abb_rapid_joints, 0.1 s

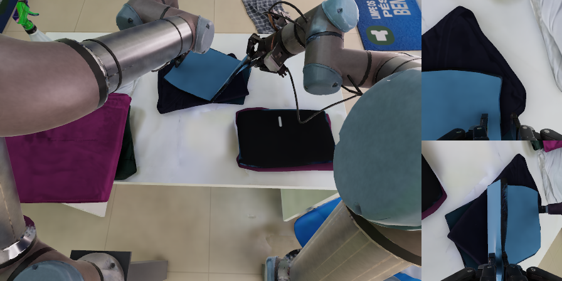R joints 84 -72 111 -146 -57 31, 621 -96 135, 29 51 -81, 43 68 59, 10. L joints 65 -55 84 -119 -87 7, 688 156 62, 3 4 -100, 50 86 5, 31. Camera 76 -3 749, 41 3 -91, 3 -100 -2
T_ROB_R: MoveAbsJ [83.7,-71.5,111.3,-145.5,-57.1,30.7], vmax, fine, tool0;
T_ROB_R: g_MoveTo 9.5;
T_ROB_L: MoveAbsJ [65.4,-54.8,83.8,-118.9,-86.7,6.5], vmax, fine, tool0;
T_ROB_L: g_MoveTo 31.1;

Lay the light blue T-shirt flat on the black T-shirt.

T_ROB_R: g_MoveTo 0.0;
T_ROB_L: MoveAbsJ [65.4,-54.5,84.1,-119.3,-86.7,6.6], vmax, fine, tool0;
T_ROB_L: g_MoveTo 31.3;
